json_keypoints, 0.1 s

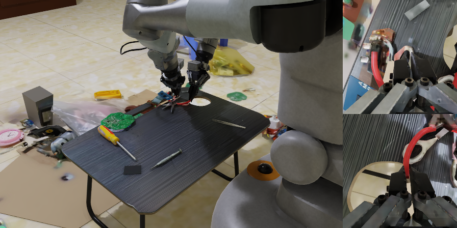R 537 -162 10, -14 56 -82, 97 25 0, 6. L 597 -152 13, 18 -44 -88, -93 -38 0, 5. Camera -274 767 658, 61 -62 -50, -71 -70 0
{"right": {"points": [554.1, -228.4, 108.5, 524.6, -164.9, 10.2, 549.5, -158.5, 10.2]}, "left": {"points": [575.0, -98.2, 118.4, 585.3, -156.2, 13.1, 608.5, -146.8, 13.1]}}

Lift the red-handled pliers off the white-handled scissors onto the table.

{"right": {"points": [548.9, -230.0, 117.1, 521.6, -166.1, 18.8, 540.9, -160.8, 18.8]}, "left": {"points": [574.5, -95.7, 115.8, 584.3, -153.1, 10.1, 607.9, -143.4, 10.2]}}
